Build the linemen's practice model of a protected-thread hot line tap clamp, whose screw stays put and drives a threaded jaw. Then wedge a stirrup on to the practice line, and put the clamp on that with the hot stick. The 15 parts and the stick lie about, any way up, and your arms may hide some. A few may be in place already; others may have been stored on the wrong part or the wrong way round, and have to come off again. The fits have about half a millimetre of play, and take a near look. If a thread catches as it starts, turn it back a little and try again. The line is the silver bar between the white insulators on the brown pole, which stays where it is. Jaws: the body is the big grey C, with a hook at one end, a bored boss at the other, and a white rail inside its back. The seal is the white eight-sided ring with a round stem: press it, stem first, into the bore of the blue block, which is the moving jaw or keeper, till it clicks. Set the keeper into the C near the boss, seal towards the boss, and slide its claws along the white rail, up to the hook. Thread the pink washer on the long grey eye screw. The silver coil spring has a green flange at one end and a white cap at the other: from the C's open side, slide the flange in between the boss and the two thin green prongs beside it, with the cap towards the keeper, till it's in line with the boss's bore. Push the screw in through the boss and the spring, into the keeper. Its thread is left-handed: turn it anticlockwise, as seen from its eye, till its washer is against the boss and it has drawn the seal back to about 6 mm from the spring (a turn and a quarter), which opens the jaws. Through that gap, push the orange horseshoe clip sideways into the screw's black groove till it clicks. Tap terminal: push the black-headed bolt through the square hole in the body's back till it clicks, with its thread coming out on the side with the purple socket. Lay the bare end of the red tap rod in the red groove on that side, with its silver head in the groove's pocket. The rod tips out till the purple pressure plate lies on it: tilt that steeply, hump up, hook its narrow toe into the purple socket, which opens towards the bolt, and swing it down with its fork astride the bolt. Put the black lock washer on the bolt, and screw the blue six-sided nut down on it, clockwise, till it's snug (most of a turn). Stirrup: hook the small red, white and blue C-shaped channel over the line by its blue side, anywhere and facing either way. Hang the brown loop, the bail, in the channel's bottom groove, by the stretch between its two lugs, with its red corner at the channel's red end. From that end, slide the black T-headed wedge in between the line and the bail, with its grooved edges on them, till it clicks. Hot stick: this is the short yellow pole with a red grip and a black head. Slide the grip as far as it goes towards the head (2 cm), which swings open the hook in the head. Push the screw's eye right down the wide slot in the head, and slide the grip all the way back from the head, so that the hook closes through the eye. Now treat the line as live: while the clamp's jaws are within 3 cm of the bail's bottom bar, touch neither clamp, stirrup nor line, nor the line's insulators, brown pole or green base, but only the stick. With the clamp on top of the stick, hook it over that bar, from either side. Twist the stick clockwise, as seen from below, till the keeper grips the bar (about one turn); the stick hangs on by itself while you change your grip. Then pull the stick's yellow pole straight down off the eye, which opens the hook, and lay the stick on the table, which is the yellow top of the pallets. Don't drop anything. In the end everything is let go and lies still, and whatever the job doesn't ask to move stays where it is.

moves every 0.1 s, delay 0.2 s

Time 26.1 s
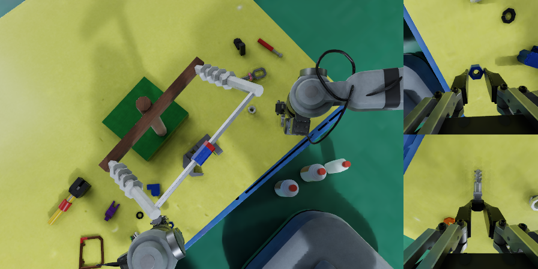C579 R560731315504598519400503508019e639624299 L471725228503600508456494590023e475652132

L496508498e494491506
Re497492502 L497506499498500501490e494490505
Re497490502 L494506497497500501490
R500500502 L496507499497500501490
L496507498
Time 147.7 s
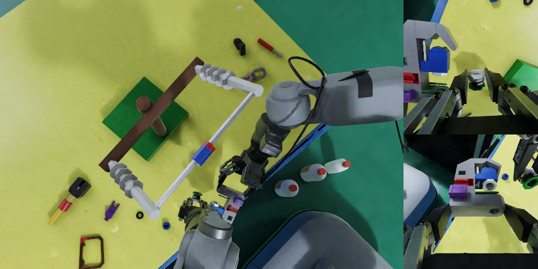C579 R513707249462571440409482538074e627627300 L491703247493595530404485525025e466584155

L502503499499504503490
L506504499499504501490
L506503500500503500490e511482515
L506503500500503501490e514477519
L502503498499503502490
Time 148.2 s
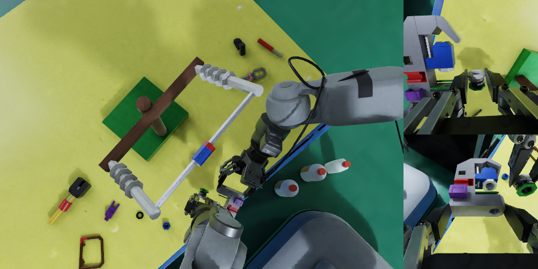C579 R513707249462571440409482538074e627627300 L495704249494595532407483534025e470577162

L504503499499502501490
L503502499e511485514
L501502499e511486512
L496501497
L497501498
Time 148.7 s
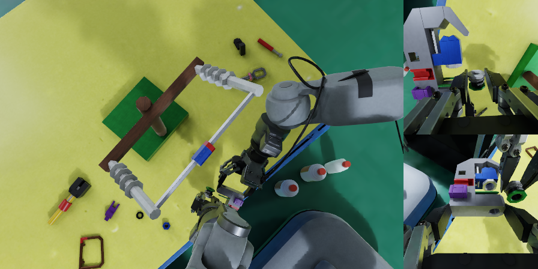C579 R513707249462571440409482538074e627627300 L498705250495595532409483537025e474570168

hold
hold
hold
hold
hold
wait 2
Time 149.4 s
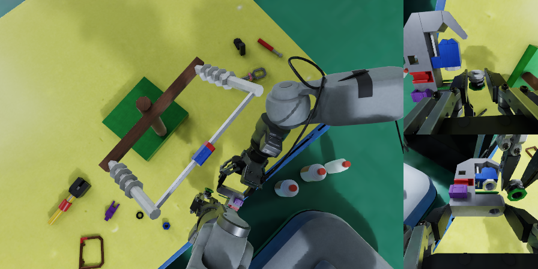C579 R513707249462571440409482538074e627627300 L497705249494595531409482538025e476568170

L501502501
L502504501
L502505501
L503505501500500499490e508493510
L503504500e509490511
L500502498
L502501498
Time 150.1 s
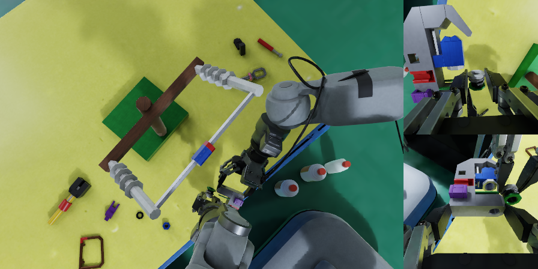C579 R513707249462571440409482538074e627627300 L499707250495595532409483538025e477568172

L505501498
L505501499
L505501499e506495506
L505501500e506494506
L503500499
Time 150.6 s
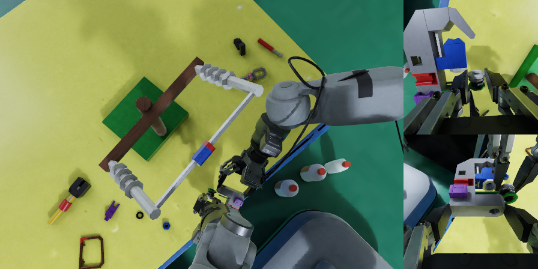C579 R513707249462571440409482538074e627627300 L500707249495595531409483537025e478566174

L504501498
L506501498
L507501497
L507501498
L508501498
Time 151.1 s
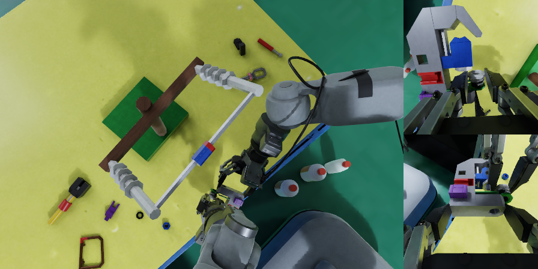C579 R513707249462571441409482538074e627627300 L501708249494595531409482537025e480565176

L510501498
L511502497
L511502497
L506501498
L505501499
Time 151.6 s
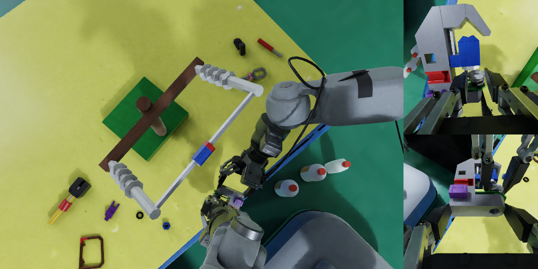C579 R513707249462571440409483538074e627627300 L504708248494595531409482537025e480565176

L503501500
L503501500
L503500500
L502500500
L502500500
L502500500
L502500500
L502500500
L502500500
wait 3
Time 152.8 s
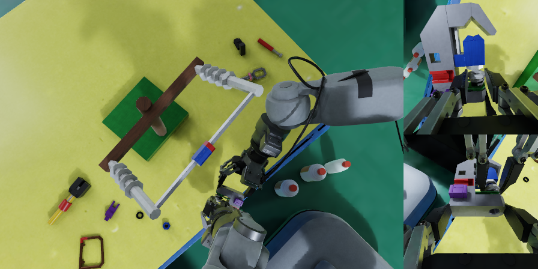C579 R513707249462571440409483538074e627627300 L505708247495595531409483538025e480565177

hold
L500500500500500500514
L500500500500500500511
L500500500500500500508
hold
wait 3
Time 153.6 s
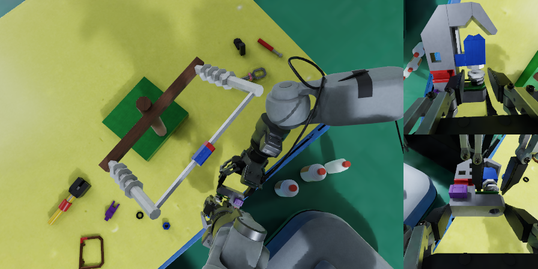C579 R513707249462571440409482538074e627627300 L505708247495595531409483538034e480565176

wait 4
R497504500498506500490 L500486495
R493508499496513501490 L500472490
R497507498497509501490 L501478493
R499505496497506501490 L489493491
R495505497496509501490 L475502485
R497508497496510500490 L467505481
R495509496495512501490 L480503488e500496490
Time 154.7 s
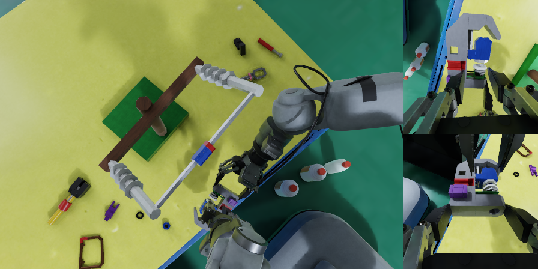C579 R509710250451567444417483553074e632630299 L502702243495595531409483539034e480561169

R493509495494514502490 L492500497e504494500
R495512495494515501490 L498499500
R494512494494515501490
R494510494494515502490e513521490
R494510494494514502490e513522489
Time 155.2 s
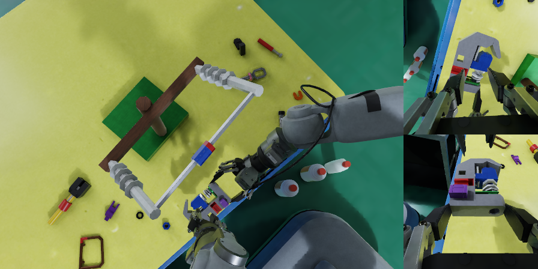C579 R505715250436561454434487574074e638637296 L496703239495595531409483538034e479560164

R494511494493514502490
R493511494493515502490
R494511494494515501490
R494511491494514501490
R494510492494514502490
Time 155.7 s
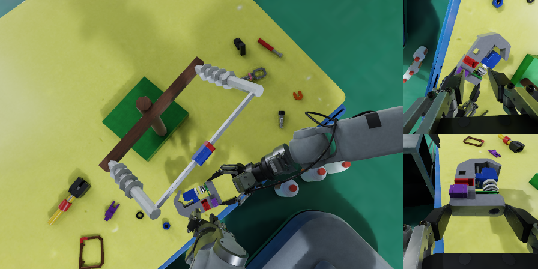C579 R501721250422555469459493591074e643646291 L496703239495595531409483538034e479560164

R495510492494513502490 Le503496503
R498507492496508501490 Le504496504
R499505493498502501490
R498504496
R499506498
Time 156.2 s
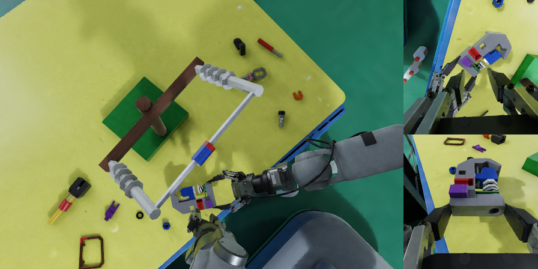C579 R499726249416551482479500598074e644654287 L496703239495595531409483538034e480559165

R500507498
R500508497e500508495
R500508496e500508495
R500504497
hold
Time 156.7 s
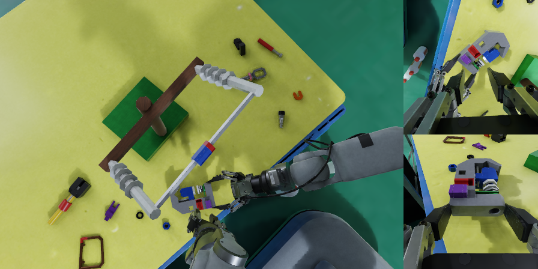C579 R498729249416551482479500598074e644656286 L496703239495595531409483538034e480559165

R499499498
R499499498
R499499498
R499499498
R499499498
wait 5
R500503500
R500506500
R501509500
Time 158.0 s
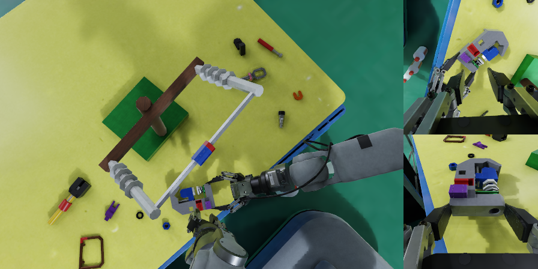C579 R498730248416550482479500598074e643657285 L496703239495595531409483538034e480559165

R501510500499501500490
R502507499
R502507500
R501506500
R501506500
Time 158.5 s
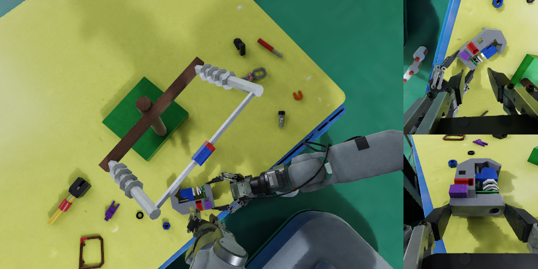C579 R498732248415550482480501598074e643658284 L496703239495595531409483538034e480559165

R501503500
R501502500
hold
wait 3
R501501500500500499514
R501501500500500499514
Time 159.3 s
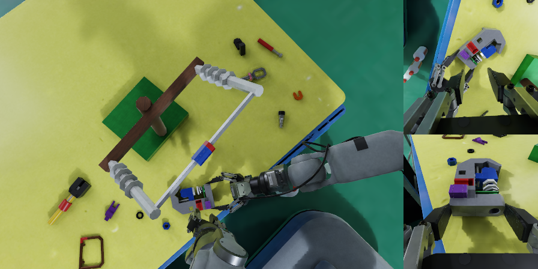C579 R498734248415550482480501598074e643659284 L496703239495595531409483538034e480559165

R500500500500500500511
hold
R501502500
R501502500
R501502500
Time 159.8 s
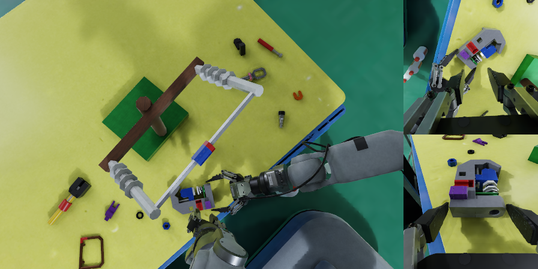C579 R498733248415550482480501598085e643659284 L496703239495595531409483538034e480559165

R501502500
R502502500
R501502500
R501502501
R501502500
R501502500
R501502500
R501502500
R501502500
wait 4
R512492504 L502507498498507501511
R524483508 L504514496496514501511
R518487507 L503511496496509501507
R512490513500499499481 L501509497497506501513
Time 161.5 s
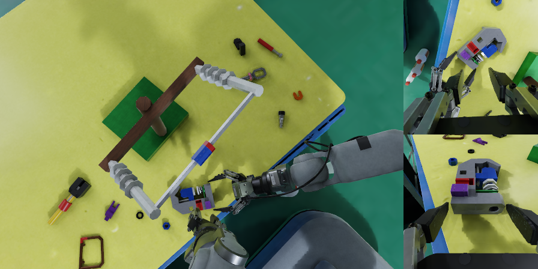C579 R501732249415550482480501598085e645657285 L497704239496595530412483545040e481559167

R515490524501499498481 L503510497497509501512
R518490536502500497486 L503512495496510501508
R516491534501500497493 L503512495496510501510
R513492535501500498500e515488501 L503512496496510501509
R513494537501500498500e514490500 L503513496496510501506
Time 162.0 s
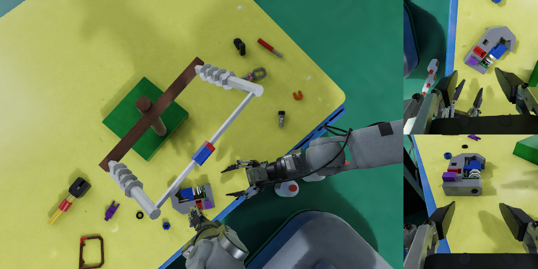C579 R511729259418554481478501598067e654649287 L498709237499597524422484560057e482560173

R508497525 L501508498498506501500e496508504
R509498525501500498500 L501508497498506501500e495509502
R512496528501499498500 L504510498497509500500
R514496541502500497500 L505512498496511501500
R508497526 L502507500498506501500
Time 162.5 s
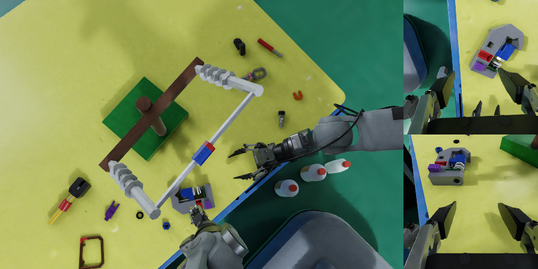C579 R517727271421557480477501597064e658644288 L499714235501598519432487572064e482563177

R507496526501501499500 L501508499498506501500e494510502
R512496529501500498500 L500511499497509501500e494513504
R514495540502500497500 L503512501496510500500
R508495527 L502507502498506500500
R508496526501501499500e504499499 L498505504498506501500e496509502
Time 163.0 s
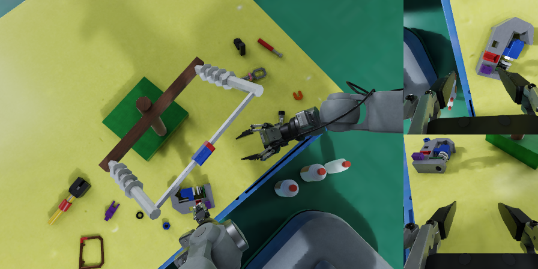C579 R523727285424561480475501597064e661640289 L500719235501599513445490583064e482566181

R512497529501499498500e504499499 L496506506497509501500e496511504
R515497540502500497500 L496506510497510500500
R509497527 L498503507499506500500
R508496526501501498500 L495502507498506501500
R512496529501499498500 L493502507497509501500e497509503
